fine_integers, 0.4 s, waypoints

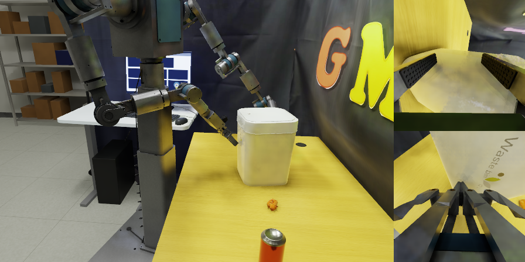R 345 94 152, 47 49 -73, 72 -69 -1, 0. L 556 203 138, 32 -88 -36, 19 -31 93, 93. Base. Camera 591 -1022 620, -34 88 -34, 93 36 0
34479,9381,15181,-24687,-10421,-9614,0,55575,20298,13805,18951,4073,1780,9321,0,0,0

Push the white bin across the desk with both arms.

35342,8150,15231,-24917,-10123,-9601,0,56831,18181,13738,18972,3701,1493,9292,0,0,-3
